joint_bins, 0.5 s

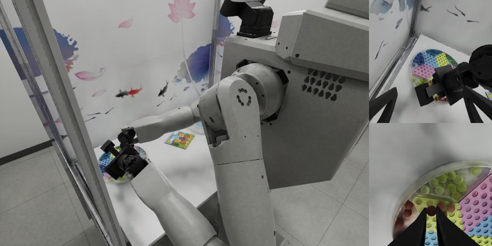R joints -50 12 82 56 32 -27 71, 475 337 51, 3 14 -99, 76 64 11, 13. L joints -42 22 25 -135 59 31 -17, 386 403 230, 89 4 -46, 21 -92 34, 89. Camera -262 582 830, 63 -54 -56, -65 -76 0

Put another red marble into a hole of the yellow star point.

130 130 128 121 128 131 124 28 128 128 128 128 128 128 128 254
